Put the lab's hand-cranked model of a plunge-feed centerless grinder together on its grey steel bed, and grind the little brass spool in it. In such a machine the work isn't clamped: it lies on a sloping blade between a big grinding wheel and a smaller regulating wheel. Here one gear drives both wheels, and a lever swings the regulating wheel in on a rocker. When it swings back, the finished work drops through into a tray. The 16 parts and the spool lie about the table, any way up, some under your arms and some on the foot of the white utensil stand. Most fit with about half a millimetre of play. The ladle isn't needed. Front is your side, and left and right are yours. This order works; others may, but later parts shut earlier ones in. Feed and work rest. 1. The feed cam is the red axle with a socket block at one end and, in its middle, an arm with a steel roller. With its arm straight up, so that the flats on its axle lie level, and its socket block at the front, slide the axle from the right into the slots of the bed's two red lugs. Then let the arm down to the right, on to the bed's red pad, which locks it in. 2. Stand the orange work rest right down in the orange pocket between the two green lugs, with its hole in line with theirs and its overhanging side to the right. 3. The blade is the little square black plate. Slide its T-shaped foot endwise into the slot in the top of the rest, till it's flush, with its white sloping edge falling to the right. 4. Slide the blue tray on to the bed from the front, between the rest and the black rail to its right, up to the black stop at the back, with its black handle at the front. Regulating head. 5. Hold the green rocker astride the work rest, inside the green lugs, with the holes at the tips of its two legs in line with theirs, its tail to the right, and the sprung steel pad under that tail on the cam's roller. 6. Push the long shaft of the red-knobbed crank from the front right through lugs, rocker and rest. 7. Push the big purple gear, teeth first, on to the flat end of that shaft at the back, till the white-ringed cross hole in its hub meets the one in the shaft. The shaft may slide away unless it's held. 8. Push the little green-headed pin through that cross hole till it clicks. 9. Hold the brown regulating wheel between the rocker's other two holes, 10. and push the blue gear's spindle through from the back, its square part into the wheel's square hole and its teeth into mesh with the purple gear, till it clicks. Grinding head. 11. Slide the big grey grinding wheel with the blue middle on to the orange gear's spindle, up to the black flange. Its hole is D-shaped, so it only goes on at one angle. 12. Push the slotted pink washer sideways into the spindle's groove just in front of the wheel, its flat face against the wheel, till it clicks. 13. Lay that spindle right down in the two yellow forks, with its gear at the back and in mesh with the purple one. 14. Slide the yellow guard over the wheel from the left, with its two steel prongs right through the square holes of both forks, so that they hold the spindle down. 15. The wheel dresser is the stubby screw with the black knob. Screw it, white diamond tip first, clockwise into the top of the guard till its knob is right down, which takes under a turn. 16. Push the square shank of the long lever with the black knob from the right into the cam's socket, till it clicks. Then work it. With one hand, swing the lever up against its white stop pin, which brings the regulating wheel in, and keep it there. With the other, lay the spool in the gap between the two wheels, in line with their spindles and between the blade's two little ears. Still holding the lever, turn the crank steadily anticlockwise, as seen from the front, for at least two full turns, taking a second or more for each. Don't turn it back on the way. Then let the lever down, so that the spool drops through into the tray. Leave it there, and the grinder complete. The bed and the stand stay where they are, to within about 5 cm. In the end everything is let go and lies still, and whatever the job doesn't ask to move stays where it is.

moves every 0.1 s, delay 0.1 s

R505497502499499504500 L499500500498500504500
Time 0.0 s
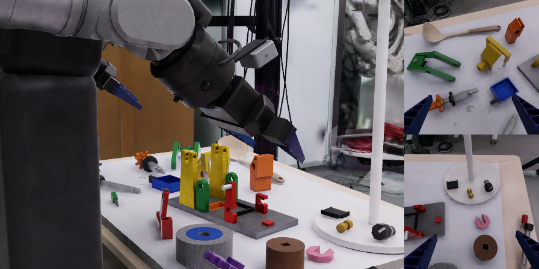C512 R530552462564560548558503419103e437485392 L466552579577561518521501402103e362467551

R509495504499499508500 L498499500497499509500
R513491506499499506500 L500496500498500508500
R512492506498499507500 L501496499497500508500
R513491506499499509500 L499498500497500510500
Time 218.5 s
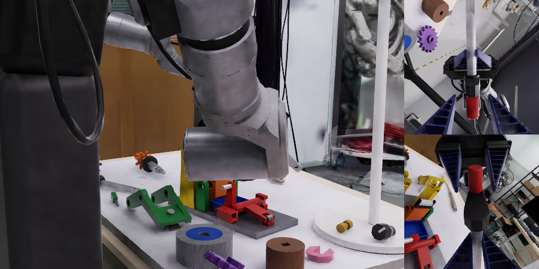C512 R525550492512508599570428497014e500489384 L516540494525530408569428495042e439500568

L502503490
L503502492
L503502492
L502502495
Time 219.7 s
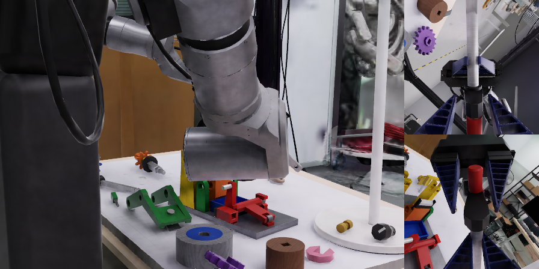C512 R525550492512508599570428497014e500489384 L518543487525530408569428496042e441502565

L502501495
L502502495
L503502495
L502501494
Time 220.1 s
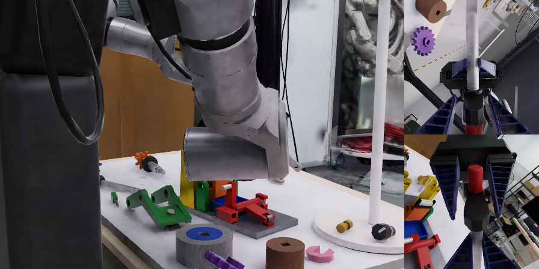C512 R525550492512508599570428497014e500489384 L518543485525530408569428496042e442503564

L502501496
L501500498
hold
hold
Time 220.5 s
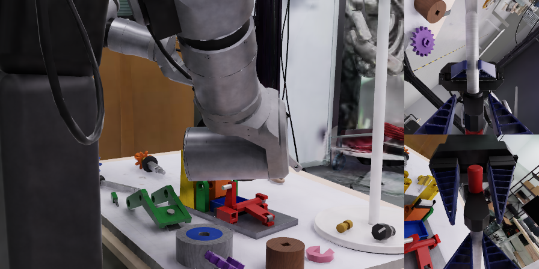C512 R525550492512508599570428497014e500489384 L518544484525530408569428496042e443503563

hold
L501500499500500500460
L501500499500500500460
L500500499500500500471
L500500499500500500477
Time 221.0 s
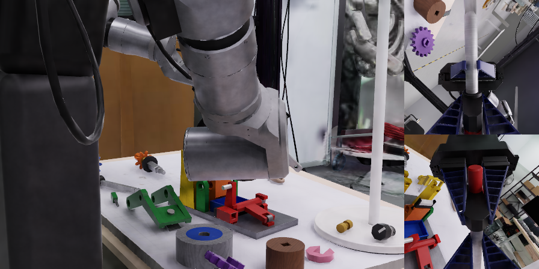C512 R525550492512508599570428497013e500489384 L519543484525530408569428496024e443503563

L500500499500500500476
L500500499500500500476
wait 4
R500500500501500500517
R500500500501500500517
R500501500500500500514
R500503499
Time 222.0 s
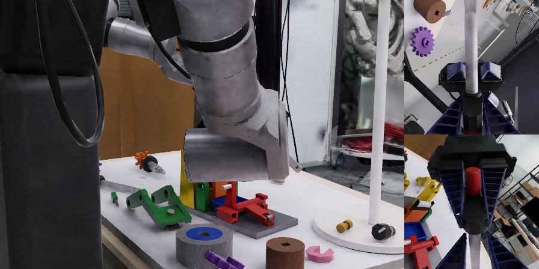C512 R526549492512506599569428496028e500490384 L519544484525530408569428495024e443503563

R500502499
R500502499
R500502499
R499502491
R498501486
R498502484
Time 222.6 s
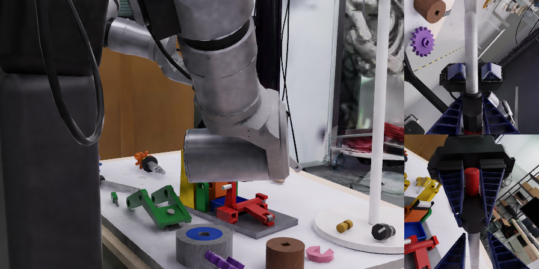C512 R525549489512506599569428496029e500489383 L518544484525530408569428495024e443503563

R498502490
R499502492
R499502491
R499502491
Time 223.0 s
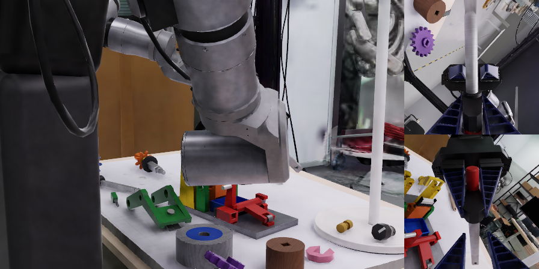C512 R525549487512506599569428496029e499488382 L519544484525530408569428495024e443503563

R499502492
R499502492
R499502492
R499502493
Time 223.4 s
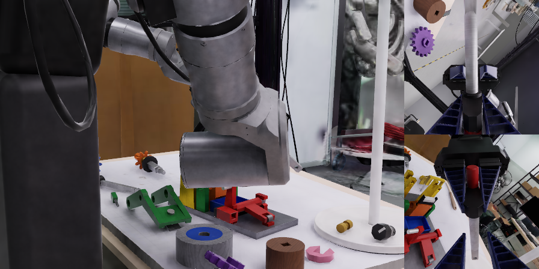C512 R525549484512506599569428496029e499487381 L519543484525530408569428495024e443503563

R499502494
R500502496
R500502497
R500502498
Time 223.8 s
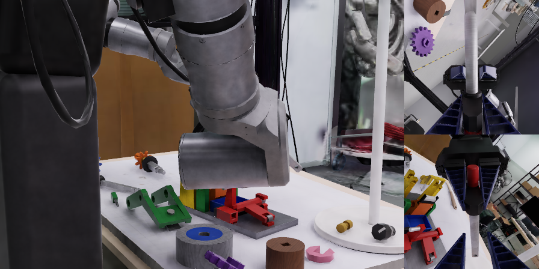C512 R524549483512506599569428496029e499486380 L519543484525530408569428495024e443503563

R500502498
R500502498
R500502498
R500502498
R500501498
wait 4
R500500496498500501540 L495500503501499499490
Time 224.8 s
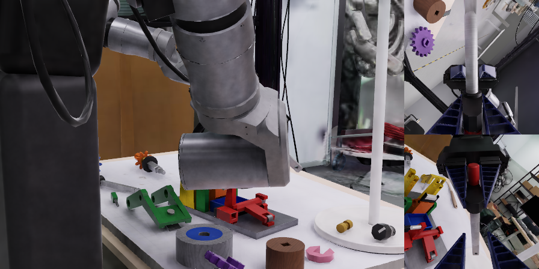C512 R525549482512507599569428497029e499485380 L519543484525530408569428496024e442503564

R499499491497500501540 L490499506501498498490
R499498489497500501538 L487499508502497497490
R499499489497500502519 L487498507502498497490
R500499489497500502508 L486498506501498497490
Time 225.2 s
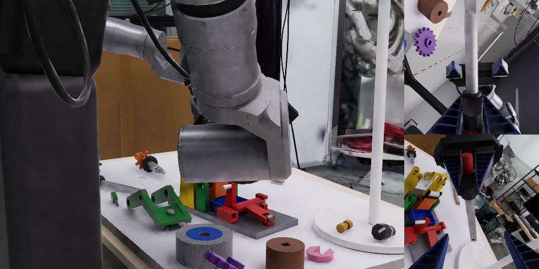C512 R524549479512511599571429500077e499482377 L515543486529531409567426496024e436503566

R500499491 L488498506501498497490
R499498492497499501500 L488499506502498497490
R499497492496499502500 L488499507502498497490
R499497492496500502500 L487499507502498497490
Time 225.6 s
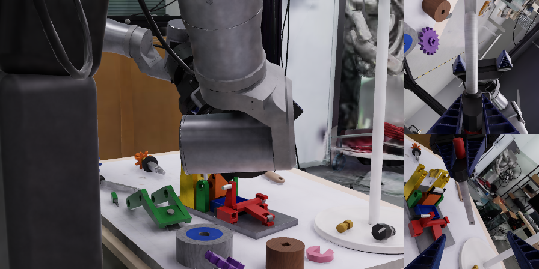C512 R524548475511516598572431503081e500478375 L510542489532531411564424496024e429502569

R498498493496500502500 L487499507502498497490
R498498493496499501500 L487499506502498497490
R499497493496499501500 L487500507502498497490
R499498492495500502500 L487499507502498497490
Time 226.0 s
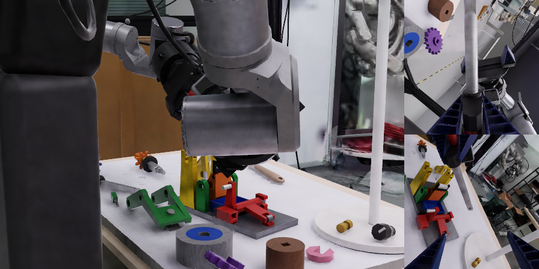C512 R524548471509523597573433509081e502471373 L504542492537532413561421496024e420501571

R499498493496500502500 L488499506501498497490
R496498499497499502500 L488499506501498497490
R493499503496500502500 L488500507502498498490
R491499505496500502500 L487500507502498497490
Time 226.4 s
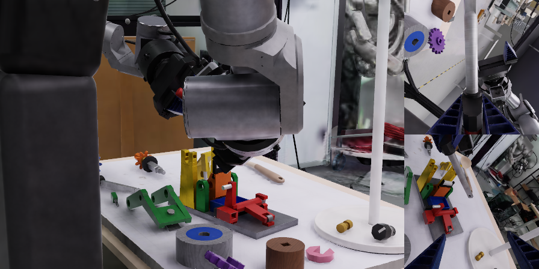C512 R522547470508530595575436513081e503467371 L499541494540533414558419496024e412499572

R490498505496499502500 L487500506502498497490
R491498505496499501500 L487500506502497498490
R491499505496500501500 L487499507502498497490
R491499505496500502500 L486500507502498497490
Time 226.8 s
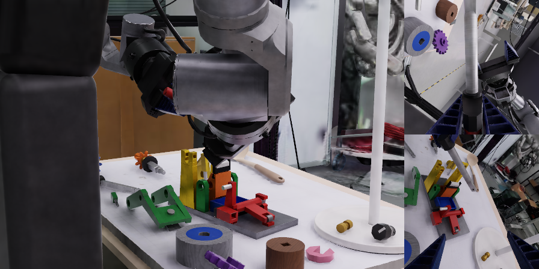C512 R518547472507536593577438518081e502464370 L494541497544533417555416495024e405496572

R492498504496500502500 L489500506502498498490
R493499505496499501500 L488500506502498498490
R492500505496499502500 L488500507502498497490
R492500506496500502500 L486500507502498497490
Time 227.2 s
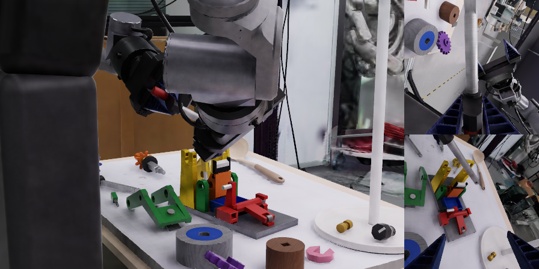C512 R515548473505542591578442522081e501463369 L489541499547534419552415495024e398494572

R492500506496500501500e490502497 L487499507502498497490
R492499507497500502500 L487500507502498498490
R493499507496500502500 L487500507502498498490
R492499507496500502500 L487500506502497498490e481493493
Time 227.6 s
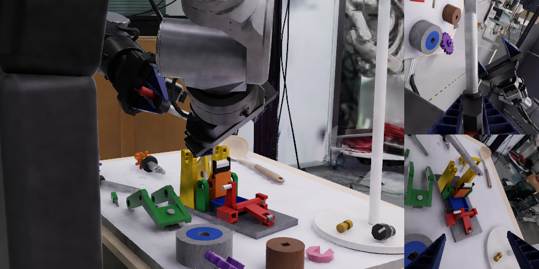C512 R512548475504547588579445526081e499463368 L484541502550534421549413493024e392491571

R493498507497500501500 L489500506501498498490e483494492
R493500507497500501500 L489500506502498498490
R493502507497500502500 L488501506502498498490
R493502507496500502500 L486501506502498497490
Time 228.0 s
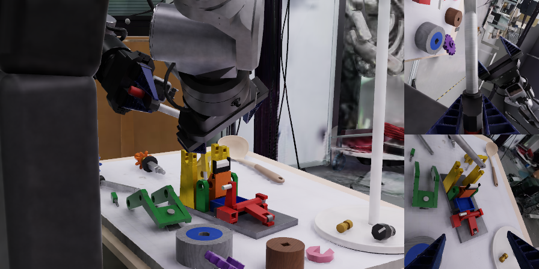C512 R509549477503553585580449530081e496466368 L479541505554535424546411492024e385487568

R494502507496500501500 L486501507502498497490
R493501508497500501500 L486501506502498498490
R493502508496500502500 L486501506502498498490
R493501508496500502500 L486501506502498498490
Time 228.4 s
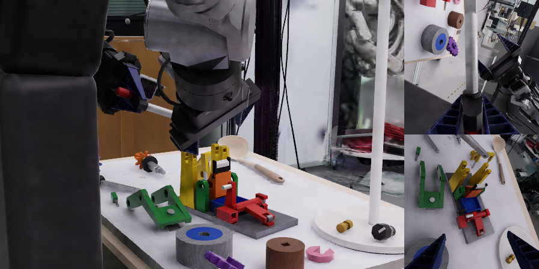C512 R506551479501559581582453533081e493469369 L473542507558534426542410491024e379484565

R495500508497500501500 L488502506502498499490
R495502507497500501500 L488502506502498499490
R495503507496500501500e502510505 L487503506502499498490
R495503508496500501500e503511506 L486504506502499498490
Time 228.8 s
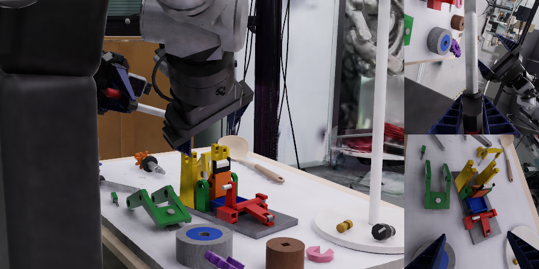C512 R504552481501564577583456536081e491474370 L468542510561535429540409489024e374481561

R494503509497499501500 L488505507502498498490
R494503509497500502500 L487504506502497498490
R494503508496500502500 L487504506502497498490
R494503508496500501500 L487504506502498498490
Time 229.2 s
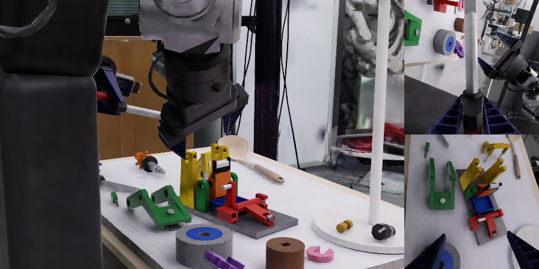C512 R502554484499568573583460538081e491478372 L464544512564535431537408487024e370479558

R495503508497500501500 L489504506502498498490
R494503508497500502500 L490506505502498499490
R495504507496500501500 L489508505502498499490
R495504508496500501500 L489509505502498498490
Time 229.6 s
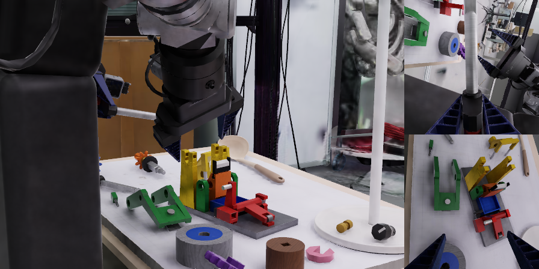C512 R500556486498573568584464540081e490484376 L460546514566535434535407485024e367477554

R495505508496500502500 L489510505502498498490
R495505508497499501500 L489510505503497498490
R495506508496499501500 L489509506503497498490
R495506507496500502500 L489509505502498498490
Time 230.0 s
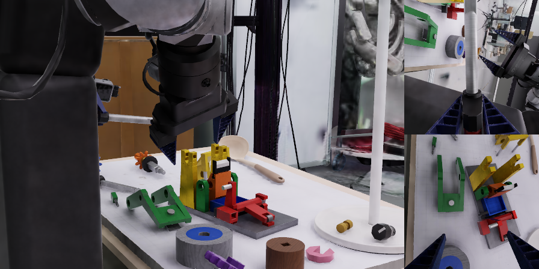C512 R497559488496578563585469543081e490490381 L455550517570535438531407482024e365477549

R496504507497500501500 L491508505
R496505506496500501500 L492509504502498499490
R495506507496500501500 L493511504503498498490
R496506507496500501500 L492512503502498498490
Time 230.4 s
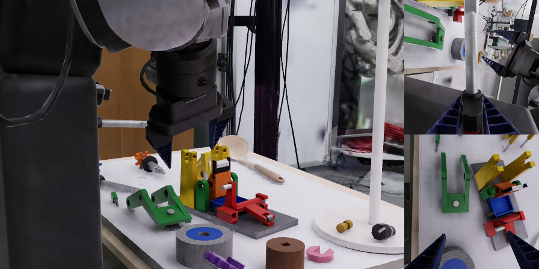C512 R496561490495581559585472545081e490495386 L452553518572535440530407480024e365478546

R495507507496500502500 L492513504502497498490
R496507507496500502500 L492513504502497499490
R496507507496500501500 L492512504502498499490
R496507507496500501500 L492512504503498498490
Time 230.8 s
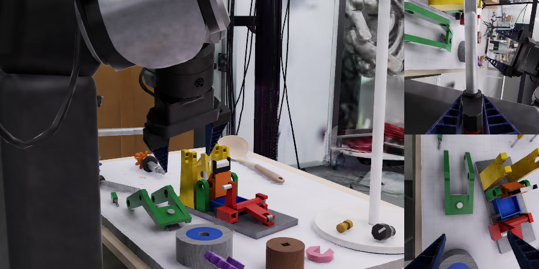C512 R494564492494585553586477546081e491500392 L448559520575535444528407478024e365480541

R496506506496500501500 L494511504502498498490e502509486
R495507507495500501500 L494511504502498499490e503510485
R494509509494500502500 L494512505503498498490
R493510510493500502500 L493512504503498498490
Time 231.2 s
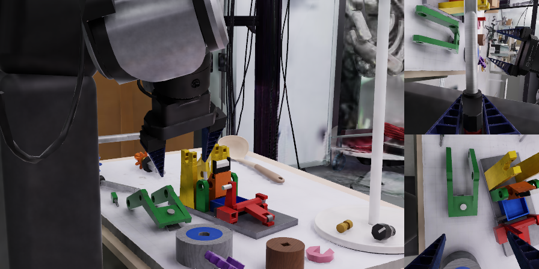C512 R492567494493588547586482547081e491504399 L446563521577535447526407475024e366483537

R494510510493500502500 L494512504502498498490
R493510510494500502500 L494512504502498498490
R496506506496500501500 L496508502e505510486
R496506506496500501500 L499503500e504507485
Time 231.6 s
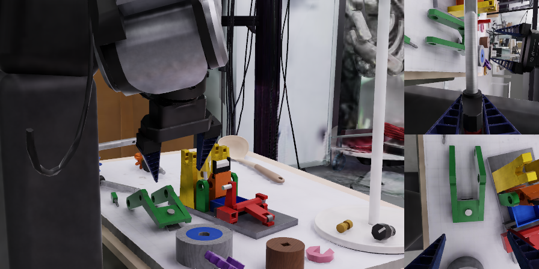C512 R489571497491592538587489548081e491509409 L443568522580535450524407473024e367486534

R496508507495500501500 L501500502
R495509508495500501500
R496509506495500501500
R496507506495500501500 Le502504491
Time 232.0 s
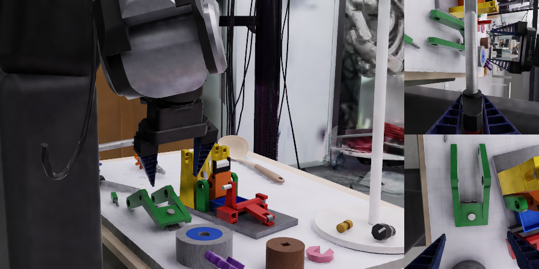C512 R488574499490594532588493548081e491511415 L443567523580535451524407473024e368488531

R496506506496500501500 Le503505489
R496506506496500501500
R497505504497500501500
R498504504e510499507
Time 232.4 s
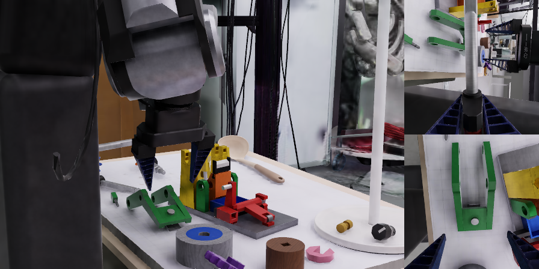C512 R487577501488596526588498548081e492512421 L443567523580535451524407473024e369489528

R498504503e512498504
R500505502499499499500 Le503503492
R499505502 Le503504491
R499504502
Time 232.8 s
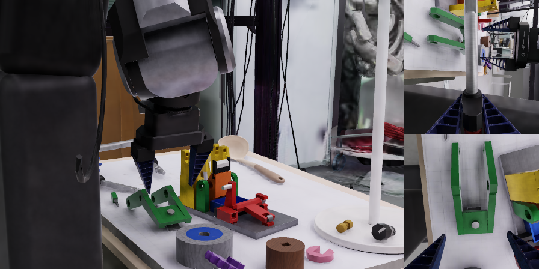C512 R486579502488596525588498548081e494512423 L443568523580535451524407473024e369489527

R499504503499499500500
R498504503e508499506
R498504503e509498505
R500504501499500500500
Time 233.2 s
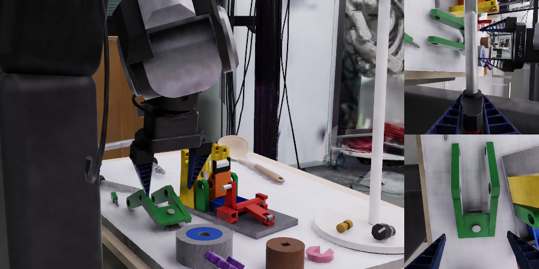C512 R486580503488596524588499548081e495512424 L443568523580535451524407473024e370490526

R499504501 Le503503493
R499504503 Le503503493
R499504503
R499504503
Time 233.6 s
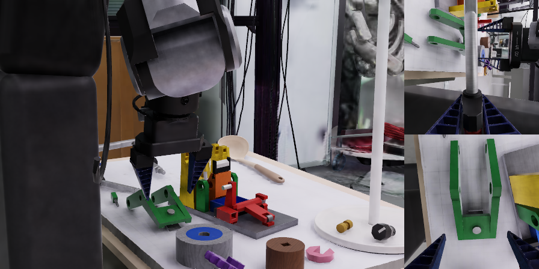C512 R486582503488597523588499547081e496511425 L443568523580535451524407473024e371491525

R499502503e507498505
R499500502e507498504
hold
hold
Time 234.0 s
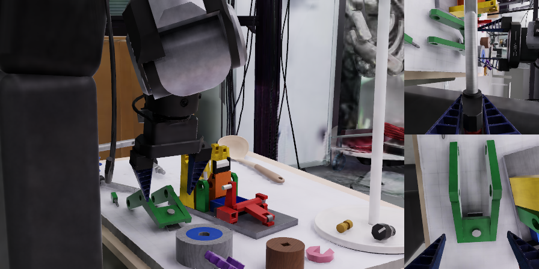C512 R485583503488596523588499548081e497511426 L443568523580535451524407473024e371491525

hold
R499507503
R499513505500499500500
R498513504
R499510503
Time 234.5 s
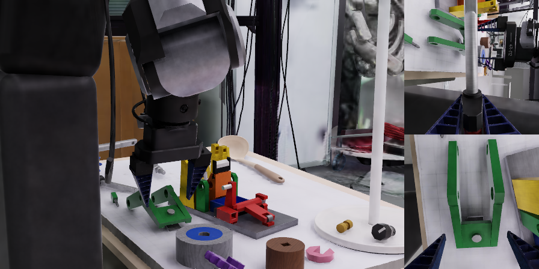C512 R485586504488596523588499548081e497511427 L443568523580535451524407473024e371491525

R499509503
R499508503e506499505
R498506503e507498505
R500505501
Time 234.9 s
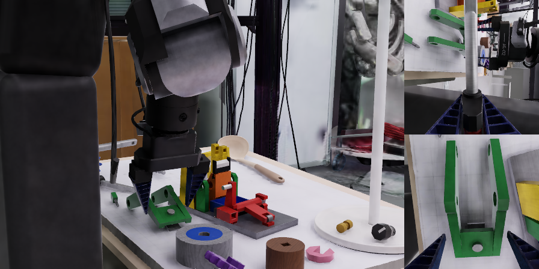C512 R484589505488596523588499548081e497511428 L443568523580535451524407473024e371491525

R500504500
R499504501
R499504502
R498504503
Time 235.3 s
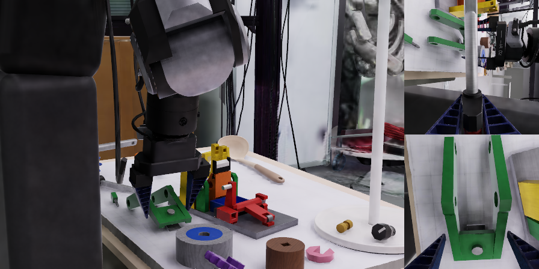C512 R485591505488597523588499548081e498511429 L443568523580535451524407473024e371491525

R499502502
Re505498503
Re505498503
hold
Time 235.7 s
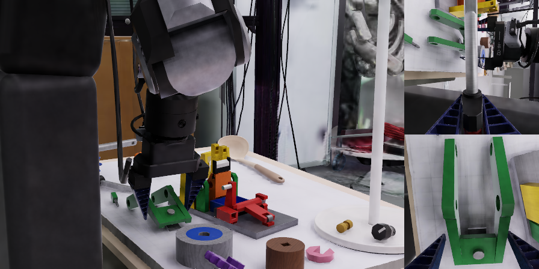C512 R484592506488596523588499548081e499511429 L443568523580535451524407473024e371491525

hold
hold
R500500500500500500460
R500500500500500500460
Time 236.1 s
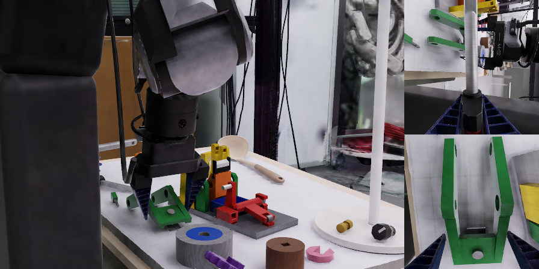C512 R484592506488596523587499548068e499511429 L443568523580535451524407473024e371491525

R500500500500500500460
R500500500500500500460
R500500500500500500460
R500500500500500500460
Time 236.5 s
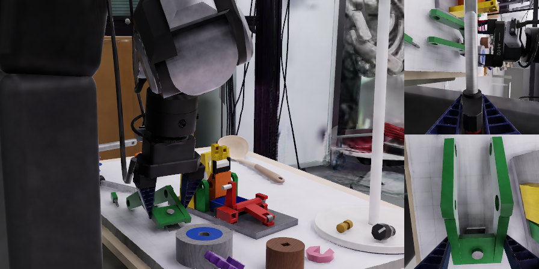C512 R484592506488596523587499548064e499511429 L443568523580535451524407473024e370491525

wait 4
Le494493512
Le490487525
L497501497e490484531
L497501495
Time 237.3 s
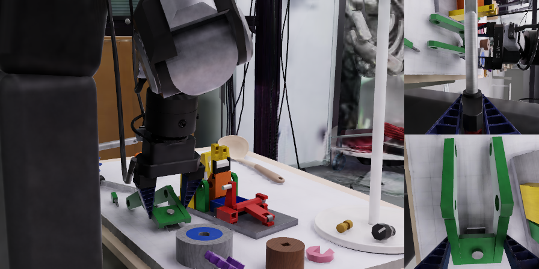C512 R484592506488596523587499548064e499511429 L444567524581535452523407472024e368488531

L497501496
hold
hold
hold
